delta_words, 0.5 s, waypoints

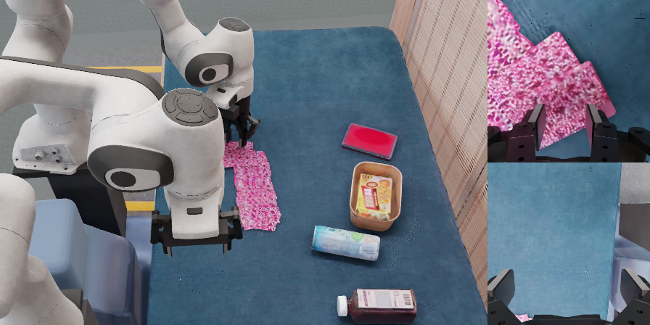R -79 837 498, -3 100 -3, -100 -3 -8, 85. L -24 1104 982, -1 99 -14, -85 7 52, 34. Camera 1142, 0 77 63, 100 0 0

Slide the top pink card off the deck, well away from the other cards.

L right 3 down 8 near 1 ccw 1 close 1
